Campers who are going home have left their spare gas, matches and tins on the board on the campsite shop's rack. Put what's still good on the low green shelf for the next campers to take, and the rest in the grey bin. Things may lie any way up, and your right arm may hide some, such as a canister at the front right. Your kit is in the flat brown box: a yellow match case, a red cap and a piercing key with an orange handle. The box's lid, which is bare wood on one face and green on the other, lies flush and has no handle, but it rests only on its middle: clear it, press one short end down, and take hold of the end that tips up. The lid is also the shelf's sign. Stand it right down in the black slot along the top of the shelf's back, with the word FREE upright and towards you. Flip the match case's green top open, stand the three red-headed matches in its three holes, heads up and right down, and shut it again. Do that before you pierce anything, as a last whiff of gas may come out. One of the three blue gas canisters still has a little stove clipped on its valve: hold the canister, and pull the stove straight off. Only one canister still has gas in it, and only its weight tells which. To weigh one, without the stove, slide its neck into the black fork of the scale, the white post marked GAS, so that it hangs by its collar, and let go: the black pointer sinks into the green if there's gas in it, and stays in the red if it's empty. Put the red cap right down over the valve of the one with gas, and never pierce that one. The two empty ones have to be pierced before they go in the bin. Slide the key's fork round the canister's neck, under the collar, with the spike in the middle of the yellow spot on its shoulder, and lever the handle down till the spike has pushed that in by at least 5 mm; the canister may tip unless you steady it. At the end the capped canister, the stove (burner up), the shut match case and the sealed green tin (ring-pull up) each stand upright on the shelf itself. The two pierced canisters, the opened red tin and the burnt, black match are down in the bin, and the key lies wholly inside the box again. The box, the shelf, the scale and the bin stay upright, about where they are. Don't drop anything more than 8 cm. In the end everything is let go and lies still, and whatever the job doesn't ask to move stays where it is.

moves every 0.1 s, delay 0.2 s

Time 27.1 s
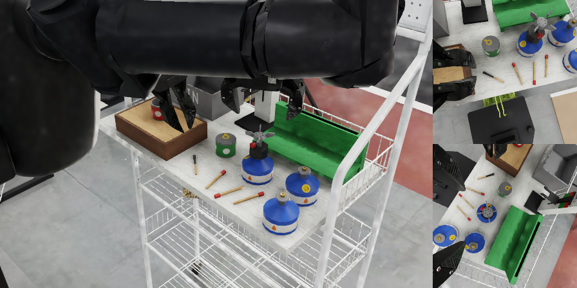C536 R524629448508595530597500474094e535543356 L483651474526597500417522449020e415561520

L502510496505515502500e514479491
L502508501505510501500
L502507499504508501500
L501506498503509502500
L502505498503509501500
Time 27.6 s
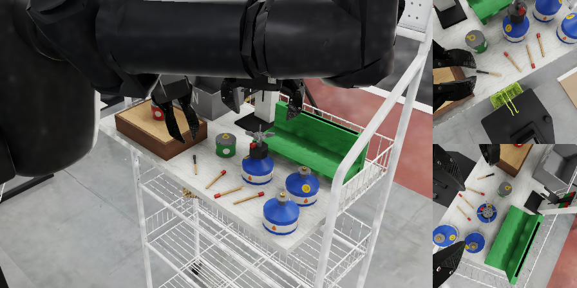C536 R524629448508595530597500474094e535543356 L484656471523597501406522474020e421551517

L502504501503506500500e503501498
L501504500502505501500e501505499
L500505497501505501500
L500503498501503501500
hold
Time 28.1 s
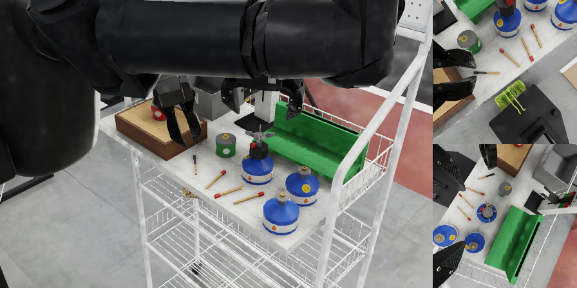C536 R524629448508595530597500474094e535543356 L485658470521598503403522487020e424550515

hold
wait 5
L502512501
L505524502
L503527501
L502523500e498524501
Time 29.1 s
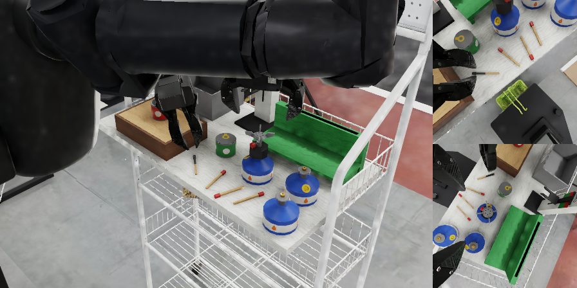C536 R524629448508595530597500474094e535543356 L486661470521598503403521489020e425551514

L502514499e495521503
L499508497
L501503499499500500490
L500502500499500500490
L499502500499500500483
